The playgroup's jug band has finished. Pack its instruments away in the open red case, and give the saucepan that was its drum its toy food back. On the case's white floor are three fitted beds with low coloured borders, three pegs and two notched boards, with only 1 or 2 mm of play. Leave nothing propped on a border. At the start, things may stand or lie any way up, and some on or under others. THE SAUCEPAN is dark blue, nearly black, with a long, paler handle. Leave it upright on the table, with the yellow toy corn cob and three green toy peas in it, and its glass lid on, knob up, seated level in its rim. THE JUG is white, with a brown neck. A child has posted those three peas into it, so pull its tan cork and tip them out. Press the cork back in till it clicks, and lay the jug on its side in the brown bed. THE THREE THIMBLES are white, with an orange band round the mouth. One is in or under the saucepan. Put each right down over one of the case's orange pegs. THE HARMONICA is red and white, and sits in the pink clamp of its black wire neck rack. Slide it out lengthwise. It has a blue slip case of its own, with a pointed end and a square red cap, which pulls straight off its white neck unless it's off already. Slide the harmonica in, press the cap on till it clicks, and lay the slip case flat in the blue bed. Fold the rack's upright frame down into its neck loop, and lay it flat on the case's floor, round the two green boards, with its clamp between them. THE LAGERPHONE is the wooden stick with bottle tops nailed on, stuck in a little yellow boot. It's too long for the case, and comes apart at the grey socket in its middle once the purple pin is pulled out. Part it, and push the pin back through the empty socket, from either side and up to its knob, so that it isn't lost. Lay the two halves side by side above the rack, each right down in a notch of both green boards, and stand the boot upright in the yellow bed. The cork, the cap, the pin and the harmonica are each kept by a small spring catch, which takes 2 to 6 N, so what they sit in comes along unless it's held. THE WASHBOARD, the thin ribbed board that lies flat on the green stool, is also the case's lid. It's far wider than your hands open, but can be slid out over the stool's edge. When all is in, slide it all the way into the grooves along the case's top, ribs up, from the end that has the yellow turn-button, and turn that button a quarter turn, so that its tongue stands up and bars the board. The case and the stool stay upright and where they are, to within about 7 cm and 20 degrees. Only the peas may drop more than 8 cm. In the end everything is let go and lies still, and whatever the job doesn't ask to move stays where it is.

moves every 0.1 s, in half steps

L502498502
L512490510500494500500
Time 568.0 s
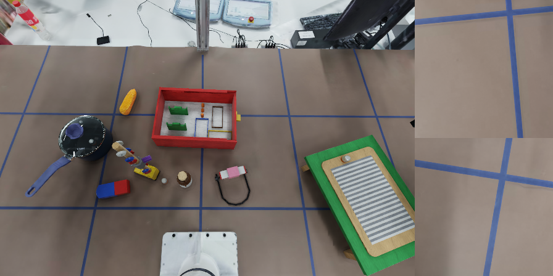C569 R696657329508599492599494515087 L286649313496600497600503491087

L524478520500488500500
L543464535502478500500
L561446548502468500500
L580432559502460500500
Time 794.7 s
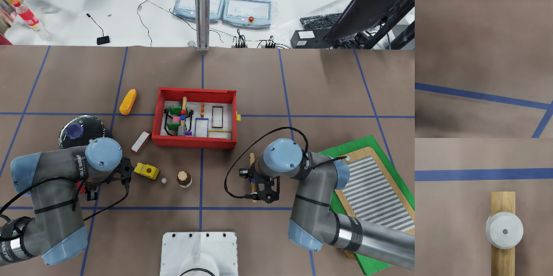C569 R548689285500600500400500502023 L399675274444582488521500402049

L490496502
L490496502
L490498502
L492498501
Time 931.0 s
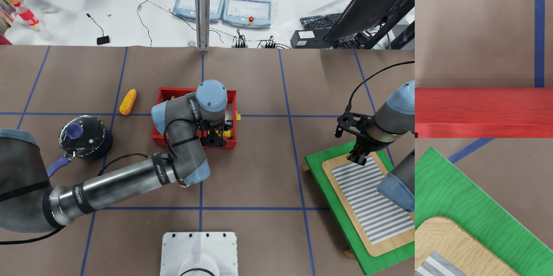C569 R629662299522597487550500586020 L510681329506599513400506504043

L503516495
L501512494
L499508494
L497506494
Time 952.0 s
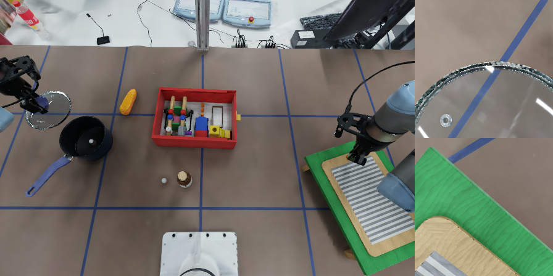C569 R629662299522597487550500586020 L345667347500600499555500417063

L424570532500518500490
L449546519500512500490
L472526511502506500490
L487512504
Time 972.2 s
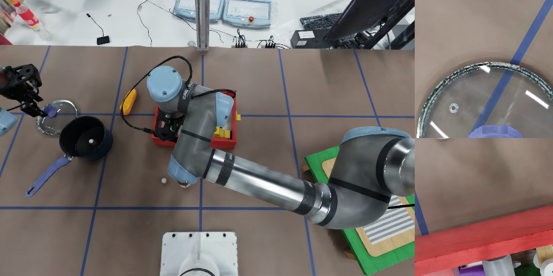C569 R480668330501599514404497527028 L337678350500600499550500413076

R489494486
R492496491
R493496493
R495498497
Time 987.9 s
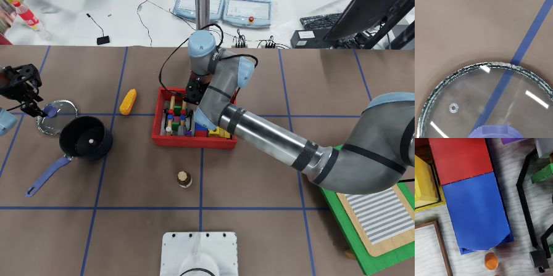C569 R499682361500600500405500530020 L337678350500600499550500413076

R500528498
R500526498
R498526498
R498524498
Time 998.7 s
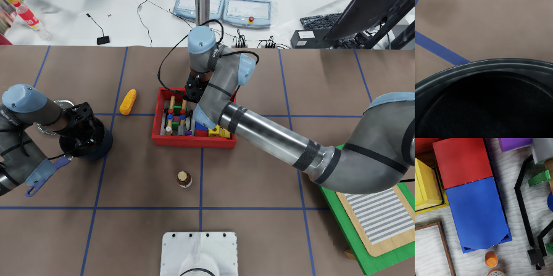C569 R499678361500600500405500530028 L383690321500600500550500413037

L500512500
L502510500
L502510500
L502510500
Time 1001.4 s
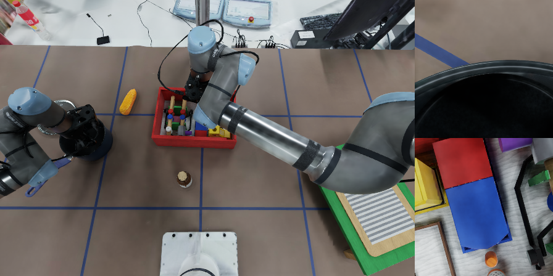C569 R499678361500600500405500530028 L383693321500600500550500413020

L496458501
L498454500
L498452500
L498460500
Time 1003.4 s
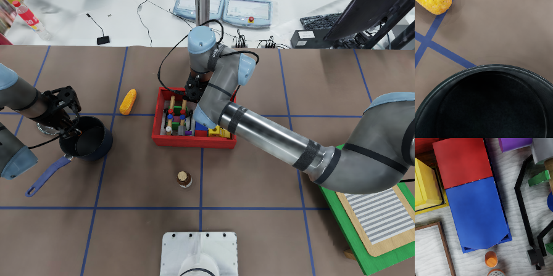C569 R499678361500600500405500530028 L383667321500600500550500413019

L498492500
L498496500
hold
hold
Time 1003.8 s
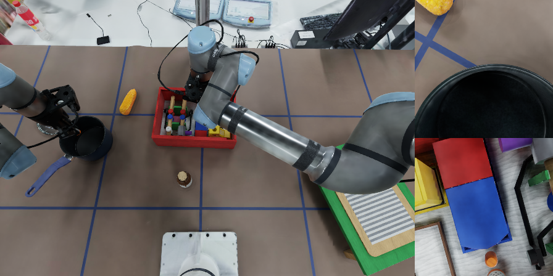C569 R499678361500600500405500530028 L383666321500600500550500413019

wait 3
R494498491
R481492461500502498500
R463484417500506498500
R445474362500512498500
R434460313500516498500
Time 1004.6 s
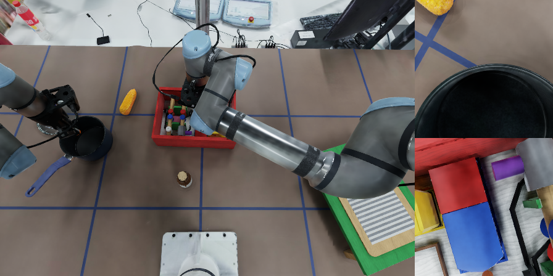C569 R495676353501600500405501532028 L383666321500600500550500413019

R435444270500520498500
R452452311500516498500
R464440295500516500500
R477430289500518500500
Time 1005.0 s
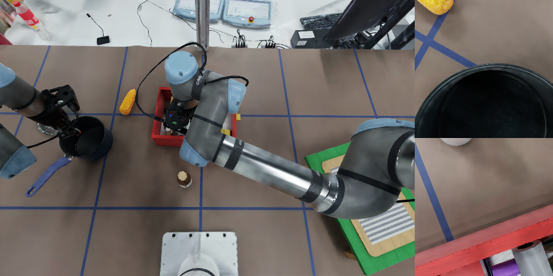C569 R488669329501600500408501539028 L383666321500600500550500413019

R491420276500520500500
R503416280500520500500
R512422305500518502500
R516438351500514502500
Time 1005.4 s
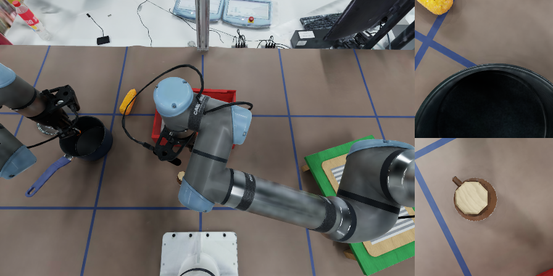C569 R487660303501600500411501546028 L383666321500600500550500413019

R515458400500508502500
R510474441
R507488468
R503494483
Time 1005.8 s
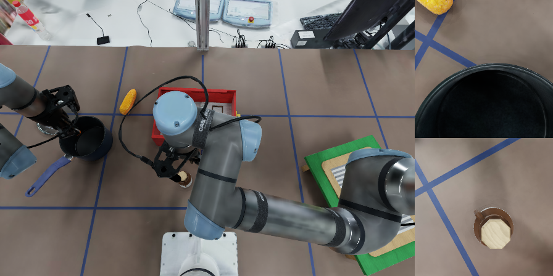C569 R489656295500600500412500548028 L383666321500600499550500413019

R501498492
R499500496
hold
hold
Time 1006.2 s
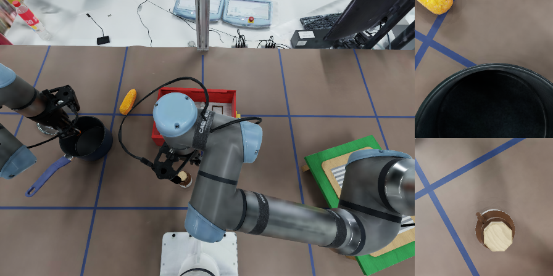C569 R489656294500600500413500548028 L383666321500600499550500413019

hold
hold
R494506491500500500520
R491514483500500500520
R485520474500500500520
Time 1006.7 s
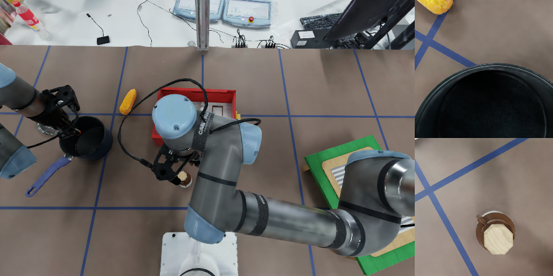C569 R489656293500600500413500548028 L383666321500600499550500413019

R483524471502500500520
R480526467502500500511
R480528467
R480530467
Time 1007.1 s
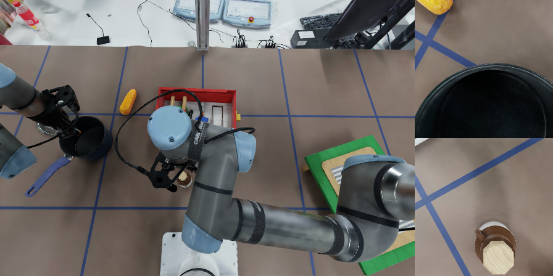C569 R486659289500600501413500548048 L383666321500600500550500413019

R482530469
R483528471
R485528472
R488522480
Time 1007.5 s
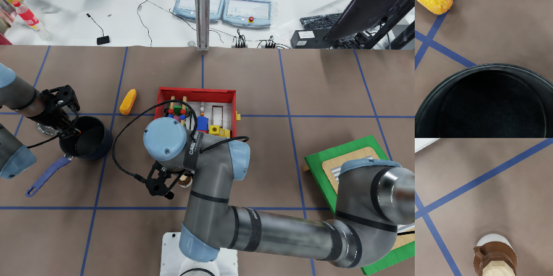C569 R484663285500600501413500548048 L383666321500600500550500413019

R491522485
R494522489
R495524493
R497524494
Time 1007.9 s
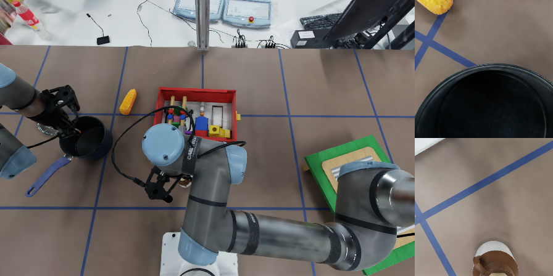C569 R483665284500600501412500548048 L383666321500600500550500413019

R497524496
R497524496
R499520496
R500518498
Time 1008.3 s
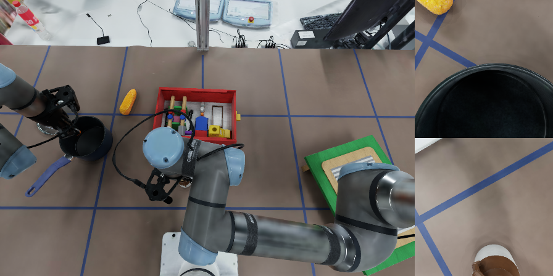C569 R483668283500600501412500548048 L383666321500600500550500413019

R500516500
R500516500
R500514500
R500514500
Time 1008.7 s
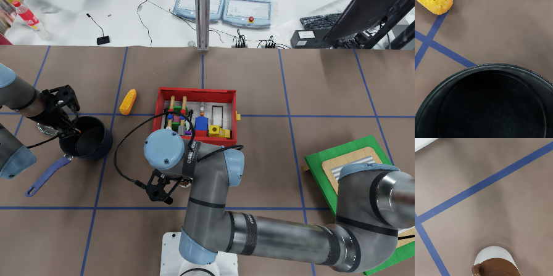C569 R483670283500600501412500548048 L383666321500600500550500413019

R500512500
R500512500
R500510502
R500510502
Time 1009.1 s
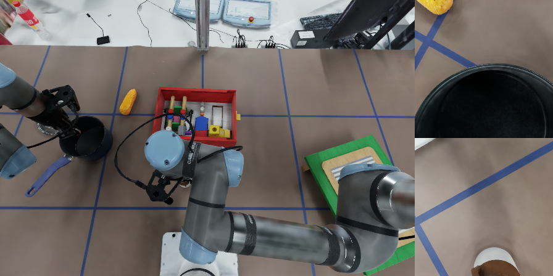C569 R483671283500600501412500548048 L383666321500600500550500413019

R500510502
R500510502
R500510500
R500510500
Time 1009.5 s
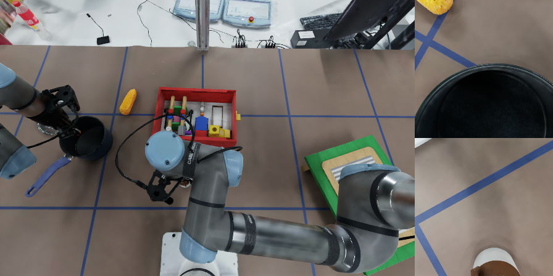C569 R483672283500600501412500548048 L383666321500600500550500413019

R500510500
R502508500
R502508500
R502506502
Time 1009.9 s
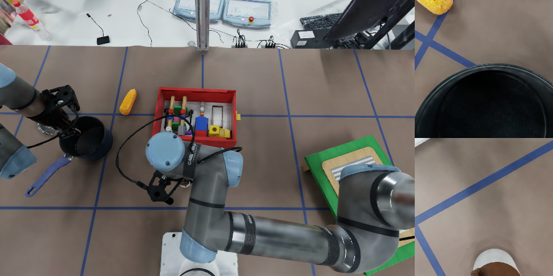C569 R483673283500600501412500548048 L383666321500600500550500413019

R500506502
R500504502
hold
hold
hold
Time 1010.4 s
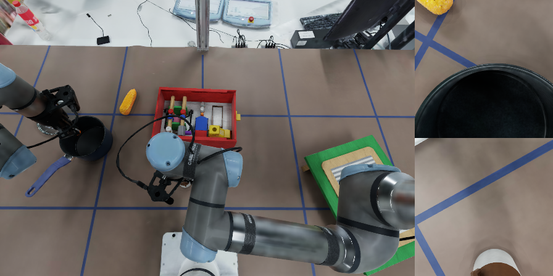C569 R483673283500600501413500548048 L383666321500600500550500413019

R500500500500500500460
R500500500500500500460
R500500500500500500460
hold
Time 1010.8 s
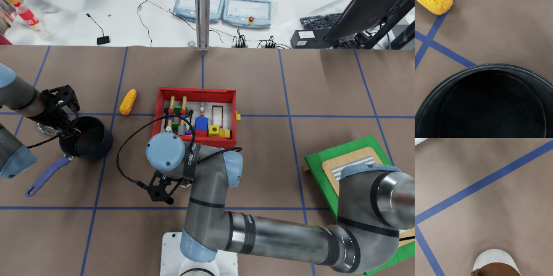C569 R483673283500600501412500548034 L383666321500600500550500413019

R500500500500500500462
R500500500500500500469
R500500500500500500469
R500488500500500500469
R500476500
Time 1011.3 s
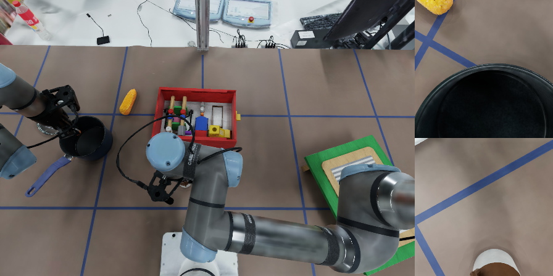C569 R483673283500600501413500548030 L383666321500600500550500413019

R500464500
R500454500
R498454502
R501452504
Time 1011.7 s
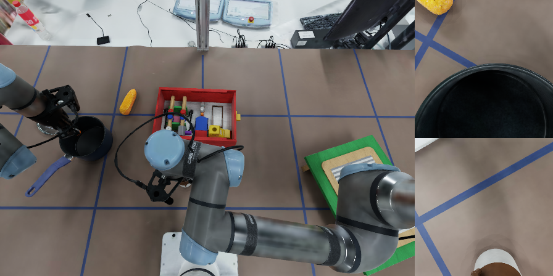C569 R483669283501600501413500548030 L383666321500600500550500413019

R505452505
R509450505
R511450506
R520456509
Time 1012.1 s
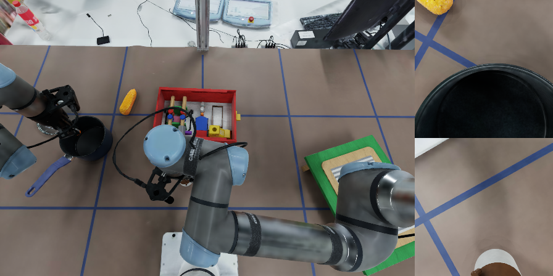C569 R484664283501600501413500548030 L383666321500600500550500413019

R528464509
R535470512
R543478513
R545482512
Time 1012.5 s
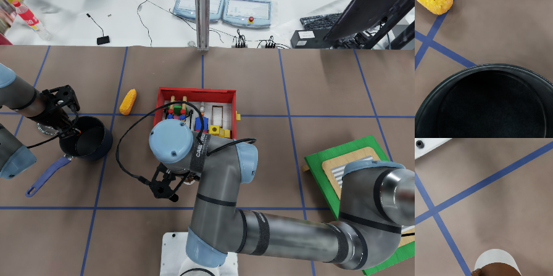C569 R487661284500600501412500548030 L383666321500600500550500413019

R547482514
R536486510
R537488512
R537488512
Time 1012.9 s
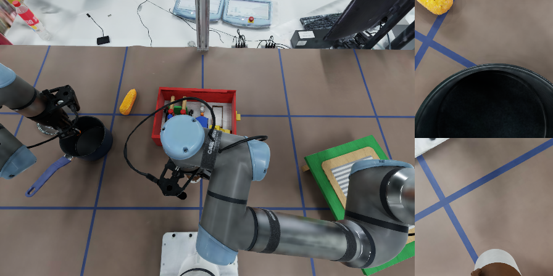C569 R493659285500600501412500548030 L383666321500600500550500413019

R541488513
R543488513
R547486512
R547486514
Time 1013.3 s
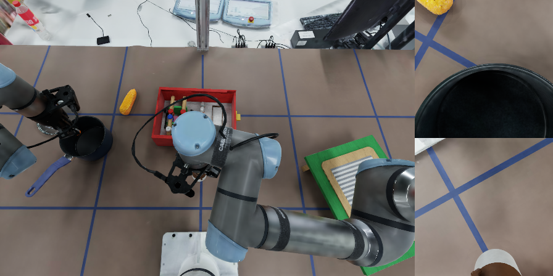C569 R498658287500600501412500548030 L383666321500600500550500413019

R543488513
R543488513
R543488513
R545488512
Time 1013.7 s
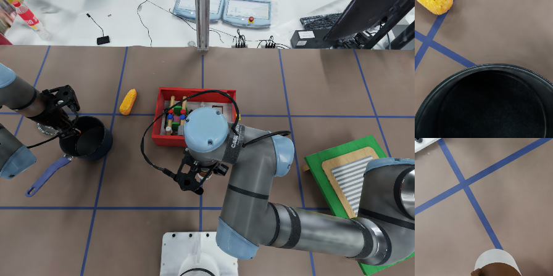C569 R503657288500600501413500548030 L383666321500600500550500413019

R547486514
R547486514
R547486514
R543488513
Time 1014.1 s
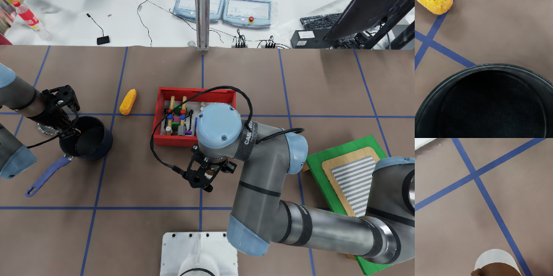C569 R509655290500600501413500548030 L383666321500600500550500413019

R543488513
R545488512
R545488512
R547488514
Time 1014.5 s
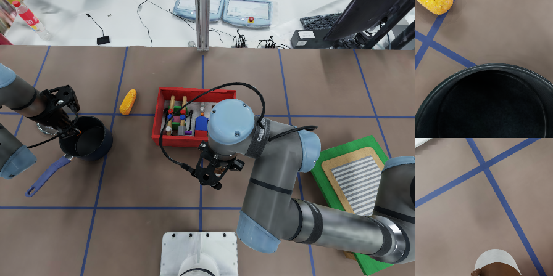C569 R514654291500600501413500548030 L383666321500600500550500413019

R547486514
R547486514
R543488513
R543488513
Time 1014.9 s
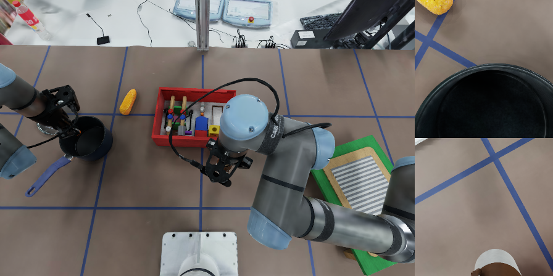C569 R519653292500600501413500548030 L383666321500600500550500413019

R545488512
R545488512
R547486512
R547486512
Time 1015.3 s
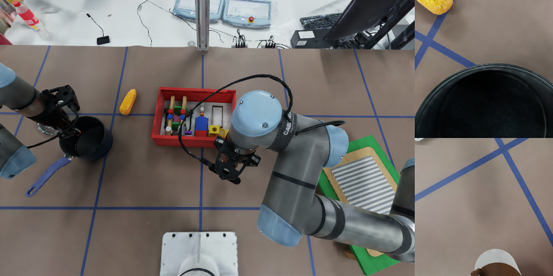C569 R525652294500600501413500548030 L383666321500600500550500413019

R545486512
R543488511
R532490509
R530492509
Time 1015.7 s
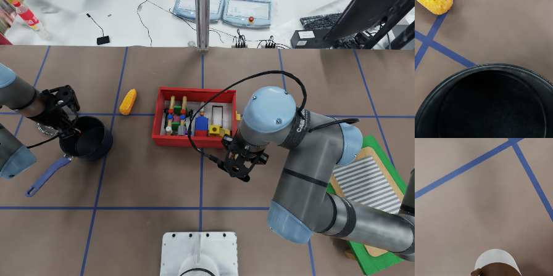C569 R530651295501600501413500548030 L383666321500600500550500413019

R526492510
R526492510
R524490508
R524492508
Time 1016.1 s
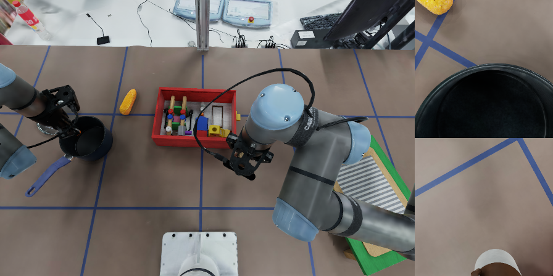C569 R533650296501600501413500548030 L383666321500600500550500413019

R521492506
R519492507
R517492505
R515492505
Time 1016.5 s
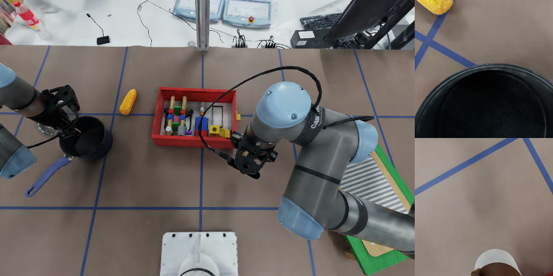C569 R535650296501600501413500548030 L383666321500600500550500413019

R515494505
R513494506
R513494504
R511494504
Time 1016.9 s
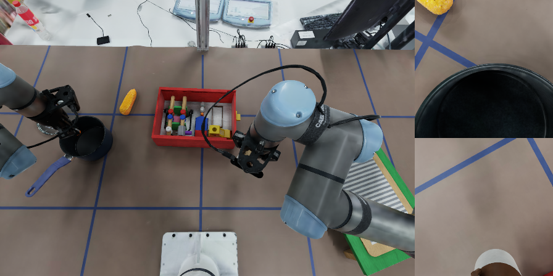C569 R537649297501600501413500548030 L383666321500600500550500413019

R509494505
R509494505
R507494503
R507496503
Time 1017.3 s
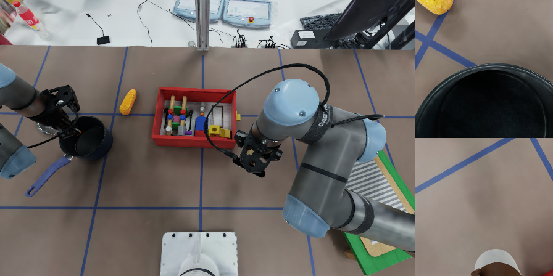C569 R538649297501600501413500548030 L383666321500600500550500413019

R507496503
R507496503
R507496503
R507494503
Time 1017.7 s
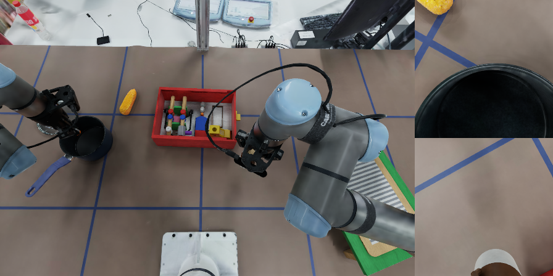C569 R539649297501600501413500548030 L383666321500600500550500413019

R509494503
R509494505
R507496503
R505496503
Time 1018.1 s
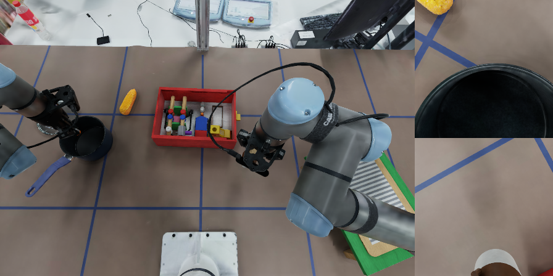C569 R540649298501600501413500548030 L383666321500600500550500413019

R502496502
R500496502
R500496502
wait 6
L509500506500498500490
L537500524502490500490
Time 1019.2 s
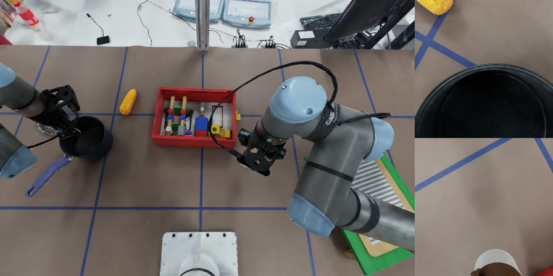C569 R540648298500600501413500548030 L383666321500600500550500413019

L578500549506480497490
L627500575509470496490
L680496596513458492490
L725488610514450489490
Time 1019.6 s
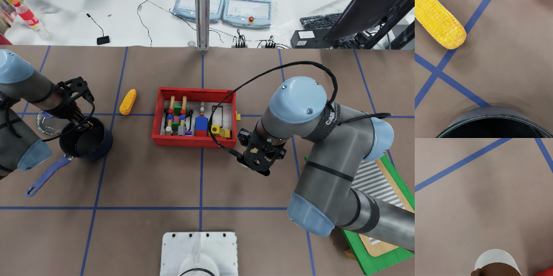C569 R540648298500600501413500548030 L393666328501600502557501418019

L686488589512458490490
L709480589512454488490
L724470584512452486490
L742458583511450484490
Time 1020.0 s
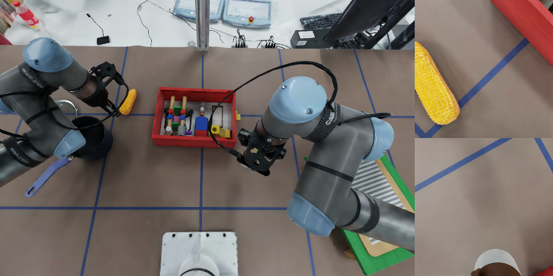C569 R540648298500600501413500548030 L421664341505599509574502433019

L694464561510460486490
L688460552508462486490
L666462540506466487490
L635468531504472489490
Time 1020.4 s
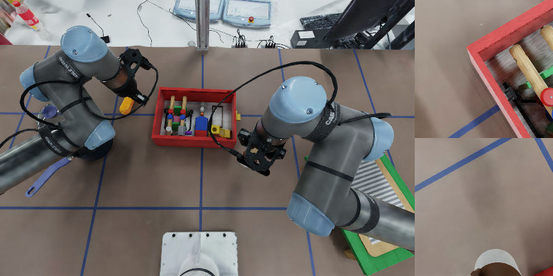C569 R540648298500600501413500548030 L444659348509599514584500446019

L597476519503482491490
L561486510501488496490
L533494504502494498490
L518498501
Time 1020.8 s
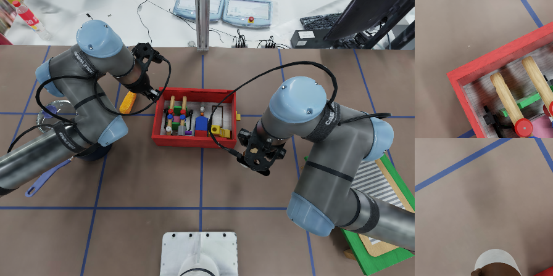C569 R540648298500600501413500548030 L453656350511598516588498452019

L510500498
L506502497
L504502497
hold
